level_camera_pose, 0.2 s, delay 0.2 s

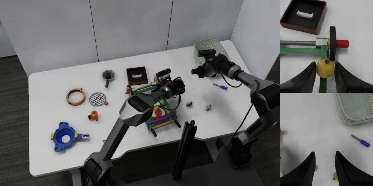R 299 1047 865, -5 87 48, 100 1 10, 30. L 105 1161 865, -26 78 57, 92 2 40, 28. Camera 1231, 0 81 58, 100 0 0
R575762466495587548600501510030 L526790466474578557592502540028

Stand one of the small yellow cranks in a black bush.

R575762466495587548600501510031 L527792465473573562592501540000
